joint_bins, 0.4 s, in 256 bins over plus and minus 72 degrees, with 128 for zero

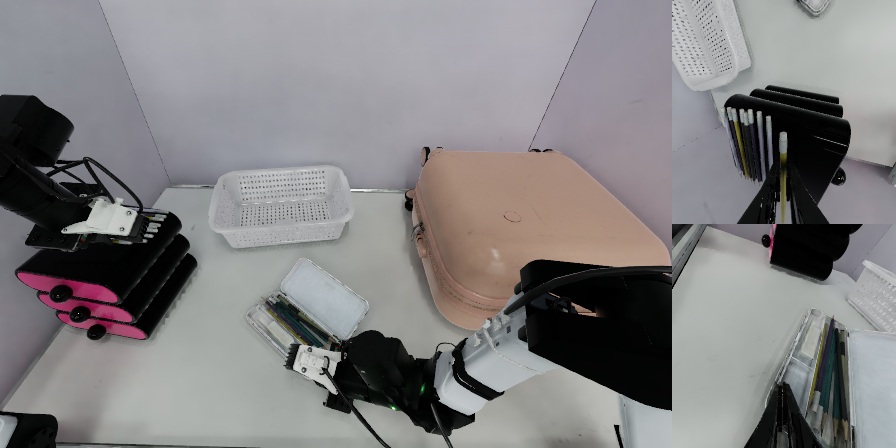R joints 71 121 45 47 5 -18, 171 52 26, 37 80 -47, 92 -24 31, 0. L joints -3 74 75 -68 0 91, 282 389 234, 38 -3 -92, -92 6 -39, 5. Camera -88 6 601, 75 0 -66, 2 -100 2

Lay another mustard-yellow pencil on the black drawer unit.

128 128 128 128 128 128 0 128 128 128 125 126 128 0
